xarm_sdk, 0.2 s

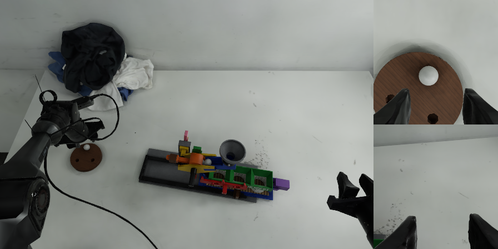R 234 -324 262, 90 -12 -42, -12 -99 2, 36. L 447 341 77, 25 11 -96, 44 -90 1, 39. Camera 18 25 774, 57 0 -82, 0 -100 0
right.set_servo_cartesian([233.7, -324.3, 262.1, 177.8, -65.1, -5.0])
right.set_gripper_position(308)
left.set_servo_cartesian([447.1, 341.3, 77.1, 179.5, -15.7, 26.4])
left.set_gripper_position(333)

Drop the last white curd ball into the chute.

right.set_servo_cartesian([233.7, -324.5, 262.1, 177.8, -65.1, -5.1])
right.set_gripper_position(316)
left.set_servo_cartesian([447.2, 346.3, 72.1, 179.7, -15.1, 27.3])
left.set_gripper_position(336)
